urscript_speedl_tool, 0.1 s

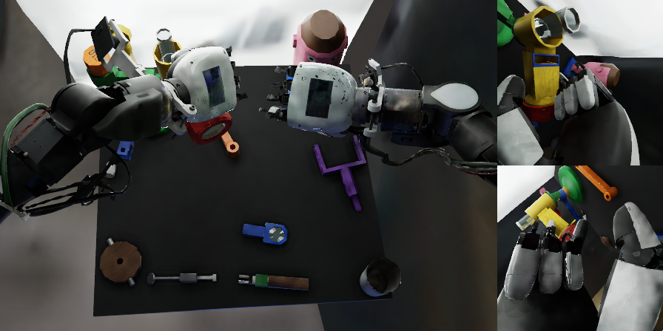R 80 712 372, -33 94 -13, 94 30 -16, 42, tips 41 100 63, 44 32 69, 24 70 -1, 38 69 -17, 50 68 -32. L -89 680 390, -16 96 22, 87 3 50, 52, tips 21 -106 78, 21 -26 80, 20 -72 15, 37 -71 4, 53 -69 -8. Camera 854, 0 93 37, 100 0 0

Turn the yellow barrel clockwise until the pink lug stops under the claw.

speedl(in_tool([0.000, 0.000, 0.000, 0.00, 0.00, 0.00]), a=5) # right
rq_move(147) # right
set_thumb([0.000, 0.000, 0.000]) # right
set_index([0.000, 0.000, 0.000]) # right
set_middle([0.000, 0.000, 0.000]) # right
set_ring([0.000, 0.000, 0.000]) # right
set_little([0.000, 0.000, 0.000]) # right
speedl(in_tool([0.000, 0.000, 0.000, 0.00, 0.00, 0.00]), a=5) # left
rq_move(101) # left
set_thumb([0.000, 0.000, 0.000]) # left
set_index([0.000, 0.000, 0.000]) # left
set_middle([0.000, 0.000, 0.000]) # left
set_ring([0.000, 0.000, 0.000]) # left
set_little([0.000, 0.000, 0.000]) # left
